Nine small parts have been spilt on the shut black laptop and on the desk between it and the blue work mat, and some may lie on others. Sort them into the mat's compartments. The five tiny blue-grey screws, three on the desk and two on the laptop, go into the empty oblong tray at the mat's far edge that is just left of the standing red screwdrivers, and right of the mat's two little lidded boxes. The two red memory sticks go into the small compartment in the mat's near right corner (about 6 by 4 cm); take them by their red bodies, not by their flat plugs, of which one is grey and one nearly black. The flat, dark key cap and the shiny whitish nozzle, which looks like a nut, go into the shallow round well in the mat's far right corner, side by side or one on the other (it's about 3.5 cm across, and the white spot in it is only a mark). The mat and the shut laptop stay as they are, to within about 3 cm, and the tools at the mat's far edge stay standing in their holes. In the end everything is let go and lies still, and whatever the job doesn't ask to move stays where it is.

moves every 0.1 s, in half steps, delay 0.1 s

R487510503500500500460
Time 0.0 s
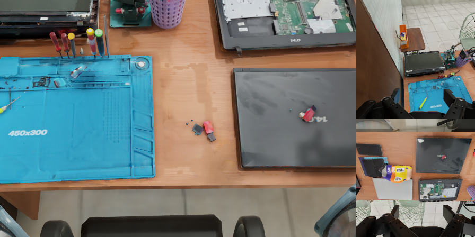C565 R619603349501587549400502498088 L399597345503583556600503491088

R478522504500500500460
R443552511498500499460
R410580517
R378610522494498499460
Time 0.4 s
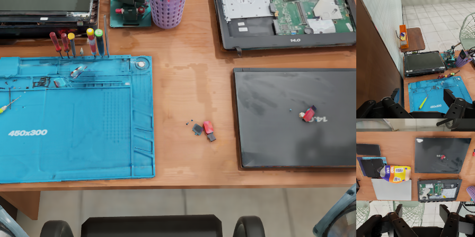C565 R617606349501587549400502498069 L399597345503583556600503491088

R354632526489498499463
R337646528487496500477
R328654528482494500477
R322658530480494499484
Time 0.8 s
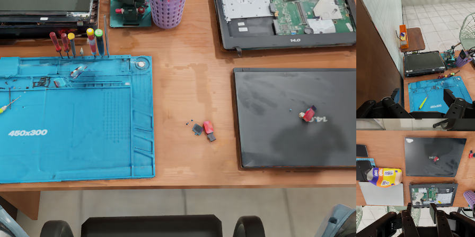C565 R601621353501589545400502497034 L399597345503583556600503491088

R318658530479494498500
R314656530479494498500
R310652528479494498500
R305648528480494499500
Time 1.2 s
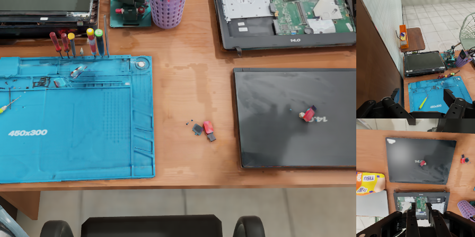C565 R579639357500593537400502495024 L399597345503583556600503491088

R303644528480494499500
R308632527483494498500
R314618528487496500500
R336598525489496499500
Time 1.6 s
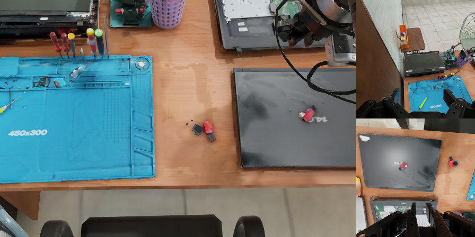C565 R556656360499596529400502492024 L399597345503583556600503491088

R356582522494498499500
R390560517
R417544513
R448528509
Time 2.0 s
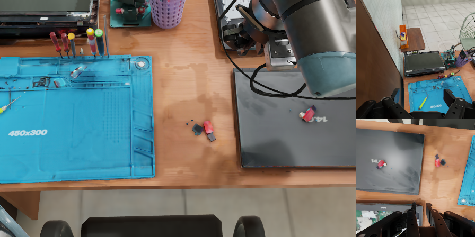C565 R539667363499597526400502491024 L399597345503583556600503491088

R468516506
R483508502
R492502503
R496500503
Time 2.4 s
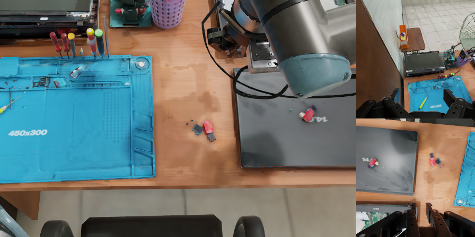C565 R534670364499597526400502491024 L399597345503583556600503491088

hold
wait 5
R512510495500500500490
R523518490497502501490
R555544477491514504490
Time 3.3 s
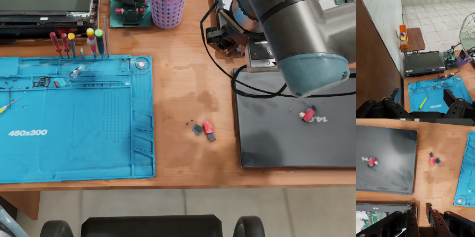C565 R534670364499597526400502491024 L399597345503583556600503491088

R586566464484526505490
R618592451473548509500
R643612441460568511500
R649618438459572510500
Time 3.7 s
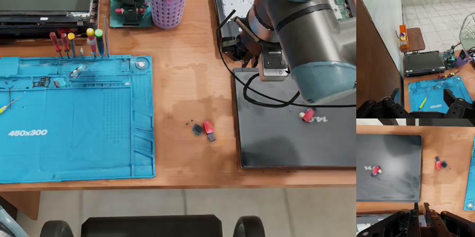C565 R543677361500598520400500501014 L399597345503583556600503491088

R648620437460572508500
R626610444469554504500
R606600451478538502500
R576580463487522500500
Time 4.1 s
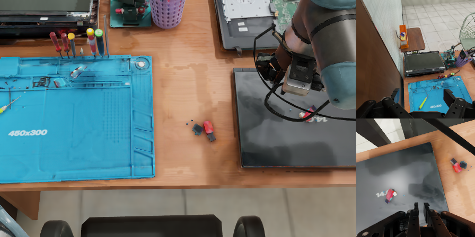C565 R560691354500600505404499529014 L399597345503583556600503491088

R551564475493512501500
R531542484496506500500
R516526490
R510516494
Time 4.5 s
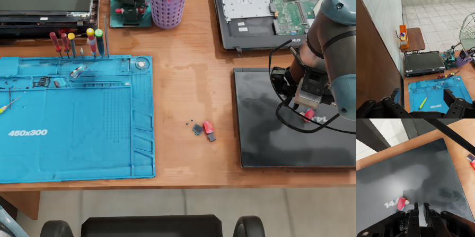C565 R567699351500600501406500535014 L399597345503583556600503491088

R505508496
R504506497
R502502496
hold
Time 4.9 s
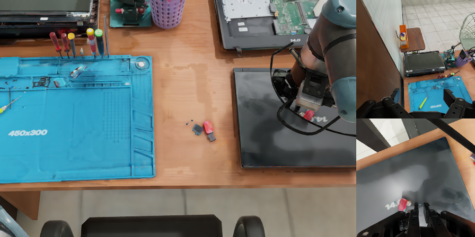C565 R568700350500600500407500536014 L399597345503583556600503491088

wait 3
R499500502
R499502502
R497506501
R497506501
R497508501
R498508499
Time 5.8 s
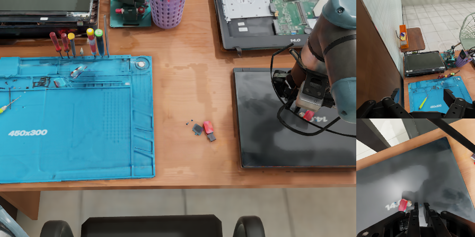C565 R568700350500600500407500536014 L399597345503583556600503491088

R498510499
R498508499
R498510499
R498510499
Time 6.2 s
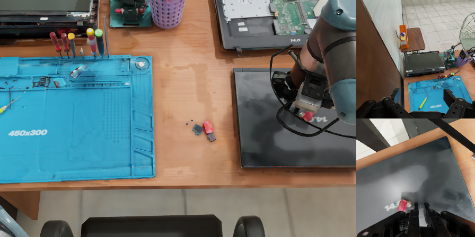C565 R568701350500600500407500536014 L399597345503583556600503491088

R500510500
R500510500
R500508500
R500508500
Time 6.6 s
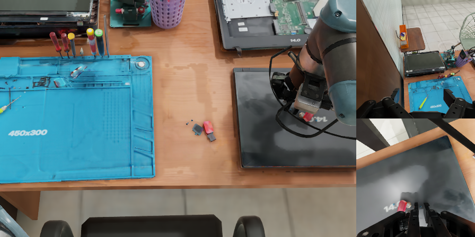C565 R568702350500600500407500536014 L399597345503583556600503491088

R500506500
R500506500
R500506500
R500506500
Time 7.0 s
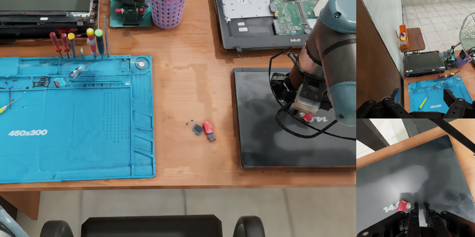C565 R568703350500600500407500536014 L399597345503583556600503491088

R500506500
R500504500
R500504500
hold
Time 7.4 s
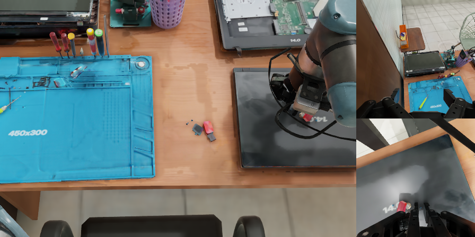C565 R568703350500600500407500536014 L399597345503583556600503491088

R500504500
hold
R500504500
R500500500
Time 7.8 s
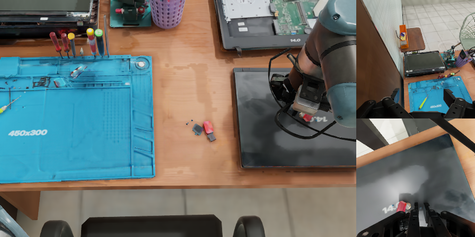C565 R568704350500600500407500536014 L399597345503583556600503491088

hold
R500498500
R500496500
hold
R500498500
R500498500
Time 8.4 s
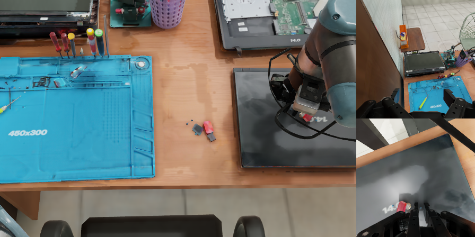C565 R568704350500600500407500536014 L399597345503583556600503491088

hold
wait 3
R500500500500500500486
R500500500500500500486
R500500500500500500486
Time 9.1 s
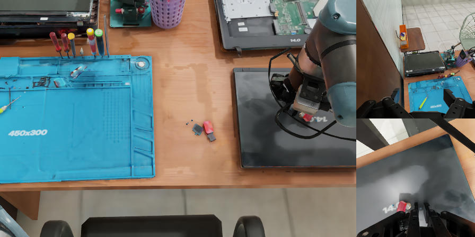C565 R568703350500600500407500536014 L399597345503583556600503491088

hold
R500490500500500500495
R500480500500500500495
R500472500500500500495
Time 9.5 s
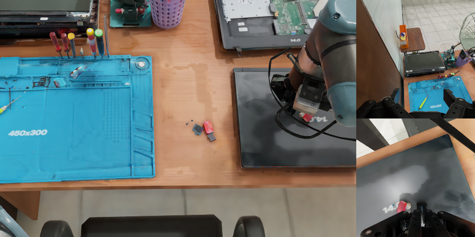C565 R568703350500600500407500536005 L399597345503583556600503491088

R500466500
R500472500
R500480500
R500488500
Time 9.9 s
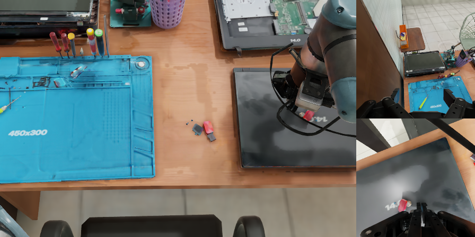C565 R568700350500600500407500536005 L399597345503583556600503491088

R500494500
hold
hold
hold
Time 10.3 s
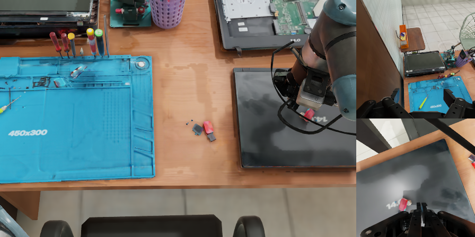C565 R568698350500600500407500536005 L399597345503583556600503491088

hold
R486498502
R469494504
R421490509
R377488511
R333490515504500500495
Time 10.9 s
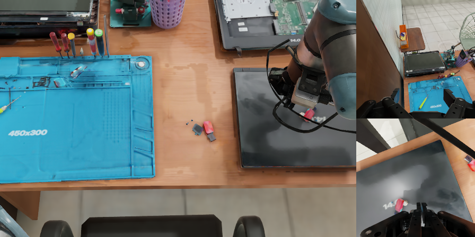C565 R564698351500600500407500536005 L399597345503583556600503491088

R298494517506500501495
R275498516509502500495
R263500519511502501495
R256500518513502500495
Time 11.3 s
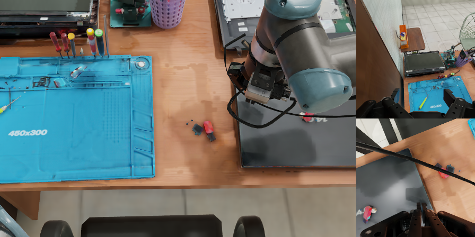C565 R542696353500600502407499536005 L399597345503583556600503491088

R255500517515502501495
R252502518518502500495
R252502518518502500495
R252502518518500500495
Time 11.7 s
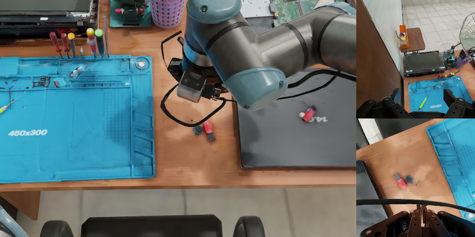C565 R513696356500600508407497537005 L399597345503583556600503491088

R252502518517500502495
R253502516515500501495
R253502516513500500495
R253504516509502500495
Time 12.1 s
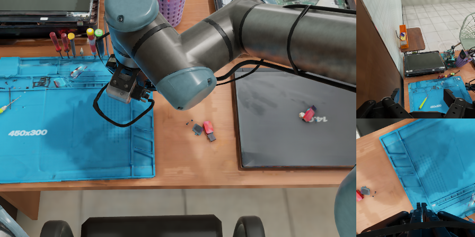C565 R484696359499599516407494537005 L399597345503583556600503491088

R253504516507502499495
R257506530
R260508542
R286514569
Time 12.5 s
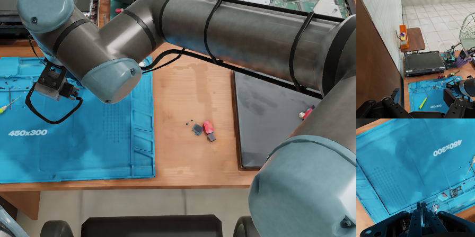C565 R454696362500598519407492537005 L399597345503583556600503491088

R310520593
R355538594
R391554588
R431560563
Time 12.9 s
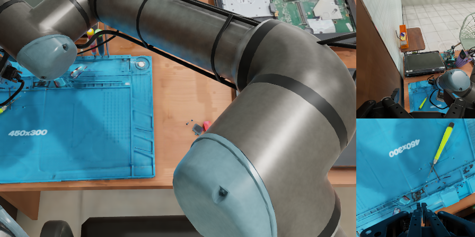C565 R430698372500598519408492537005 L399597345503583556600503491088

R459558540
R479544523
R491530513
R496518507
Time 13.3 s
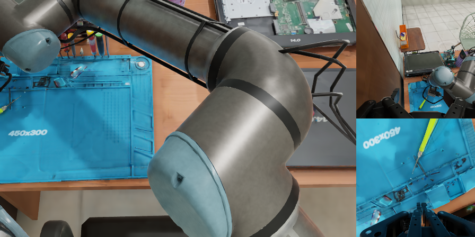C565 R424704377500598519408492537005 L399597345503583556600503491088

R498512504
R501508503
R502506501
R502504501
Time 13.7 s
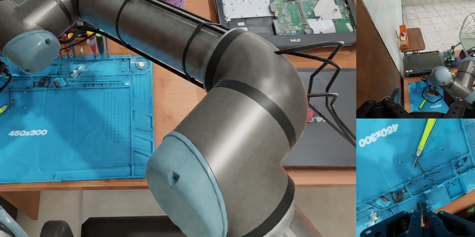C565 R423705378500598519408492537005 L399597345503583556600503491088

hold
hold
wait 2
R500500500500500500514
R500500500500500500508
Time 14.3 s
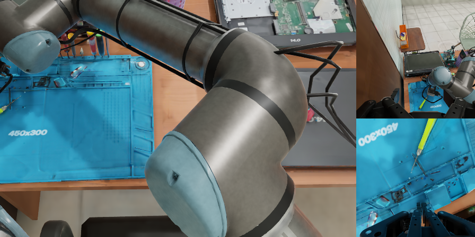C565 R423706378500598519407493537005 L399597345503583556600503491088

R500498500500500500508
R500498500500500500508
R504482493
R509468487
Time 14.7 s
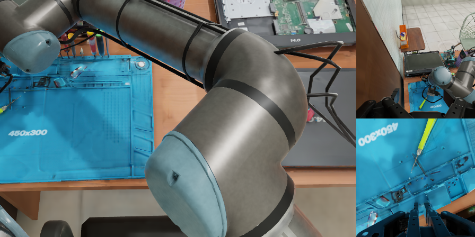C565 R423706378500598519407493537014 L399597345503583556600503491088

R540462449
R569456414
R615466391501500503513
R655476380501500503513
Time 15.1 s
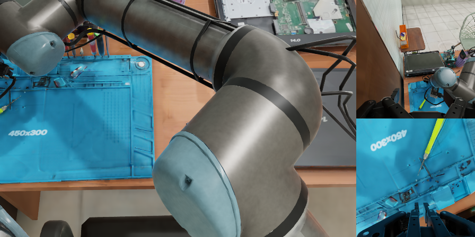C565 R428703373500598519407493537013 L399597345503583556600503491088

R690486389497494501513
R714492404496486498513
R729494418491468495500
R736496426486452493500
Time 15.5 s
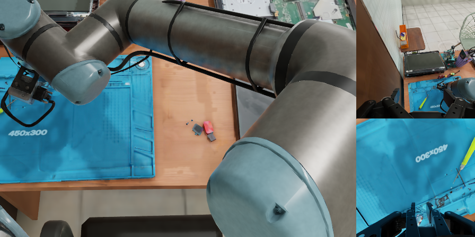C565 R448701360500598518407493535026 L399597345503583556600503491088

R740496433482432491500
R741496435478420491500
R742496438477414493500
R742496438476414494500
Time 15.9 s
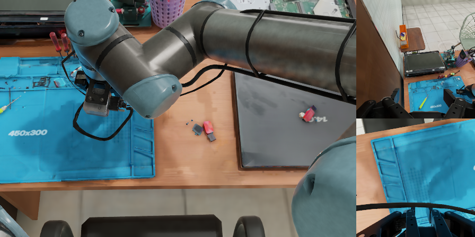C565 R477701352500599511401499511026 L399597345503583556600503491088

R731500442479428496500
R721502443483442498500
R689512452489462499500
R662522458493476501500
